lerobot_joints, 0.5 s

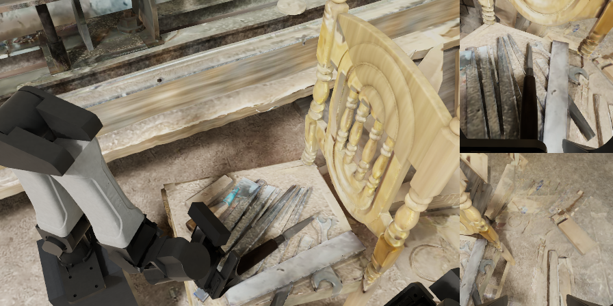R joints 1 71 72 -41 -1 -1, 339 -233 344, 77 3 -64, 3 -100 0, 74. L joints -47 95 18 30 -40 -44, 258 87 73, 83 5 -55, 15 -98 14, 66. Camera 104 -237 846, 30 59 -75, 89 -45 0
{"right_j1.pos": 0.9, "right_j2.pos": 71.1, "right_j3.pos": 72.5, "right_j4.pos": -40.7, "right_j5.pos": -0.9, "right_j6.pos": -0.6, "right_grip.pos": 100, "left_j1.pos": -47.0, "left_j2.pos": 94.6, "left_j3.pos": 17.9, "left_j4.pos": 30.3, "left_j5.pos": -39.8, "left_j6.pos": -43.7, "left_grip.pos": 89}

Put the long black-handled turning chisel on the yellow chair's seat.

{"right_j1.pos": 0.9, "right_j2.pos": 71.1, "right_j3.pos": 72.5, "right_j4.pos": -40.7, "right_j5.pos": -0.9, "right_j6.pos": -0.6, "right_grip.pos": 100, "left_j1.pos": -50.3, "left_j2.pos": 74.4, "left_j3.pos": 24.1, "left_j4.pos": -1.3, "left_j5.pos": -42.1, "left_j6.pos": -48.3, "left_grip.pos": 100}
